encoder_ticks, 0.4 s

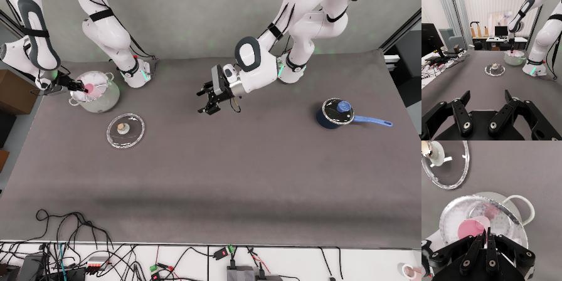R joints -27 -16 -33 -159 -12 130 -52, 163 -781 125, -16 22 -96, 6 -97 -23, 6. L joints -4 12 -51 -122 -99 159 125, 385 -52 297, 8 -86 -50, -100 -9 0, 88. Camera 802 35 935, -35 -4 -94, 0 100 -4
1745,1871,1672,242,1913,3521,1455,6,2002,2188,1473,656,919,3859,3469,88

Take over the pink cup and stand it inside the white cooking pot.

1745,1870,1672,241,1913,3516,1459,0,2002,2189,1473,656,919,3859,3469,88
